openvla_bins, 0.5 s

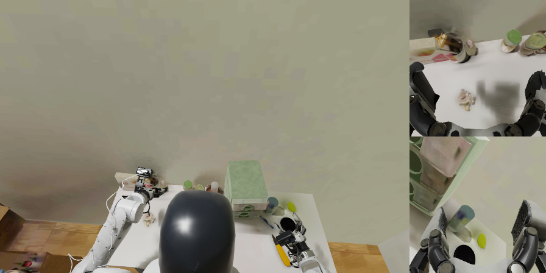R 365 373 967, -28 -71 65, 77 -57 -30, 94. L -249 244 1049, 18 -17 97, 98 15 -16, 120. Camera 1198, 1 -69 -72

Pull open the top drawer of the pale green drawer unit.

102 127 123 176 162 89 169 128 128 128 128 128 128 255
